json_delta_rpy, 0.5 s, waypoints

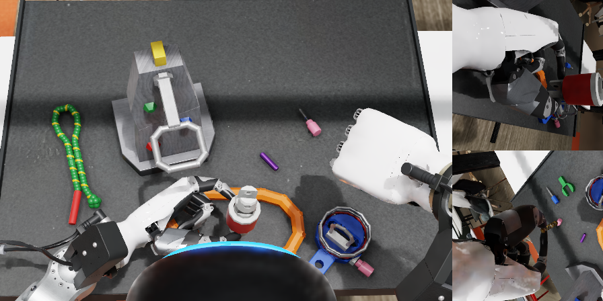R 278 -170 186, 26 -15 -95, 50 87 0, 5, tips 5 91 178, -5 113 175, -14 82 116, -32 84 115, -51 89 116. L 251 -23 109, -16 -99 0, -98 16 7, 27, tips -3 -76 183, -12 -122 179, -21 -81 116, -38 -83 114, -56 -87 113. Camera 2 17 861, 42 -3 -91, -1 -100 3

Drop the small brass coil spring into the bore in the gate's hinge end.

{"right": {"position": {"x": -16.7, "y": 94.4, "z": 46.4}, "rotation": {"roll": 2.3, "pitch": 1.0, "yaw": 20.7}, "grip": 0.00, "thumb": {"thumb_x": 0.0, "thumb_y": -0.3, "thumb_z": 0.2}, "index": {"index_x": 0.0, "index_y": 0.2, "index_z": 0.1}, "middle": {"middle_x": 0.0, "middle_y": 0.1, "middle_z": -0.2}}, "left": {"rotation": {"roll": 0.0, "pitch": 0.1, "yaw": 0.0}, "grip": 0.00, "thumb": {"thumb_x": 0.0, "thumb_y": 0.6, "thumb_z": 0.2}, "index": {"index_x": 0.0, "index_y": 0.1, "index_z": 0.0}}}
